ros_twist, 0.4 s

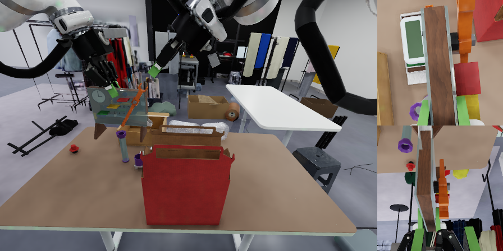R 463 105 438, 2 64 -77, -100 3 0, 40. L 492 241 358, -1 -42 -91, -100 3 0, 26. Camera -19 17 532, 87 -3 -49, -1 -100 6

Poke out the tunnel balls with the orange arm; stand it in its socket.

right_twist: {linear: {x: -0.002, y: 0.040, z: -0.058}, angular: {x: 0.04, y: 0.00, z: 0.00}}
right_gripper: {position: 0.030}
left_twist: {linear: {x: 0.000, y: 0.000, z: -0.001}, angular: {x: 0.01, y: 0.00, z: 0.00}}
left_gripper: {position: 0.000}
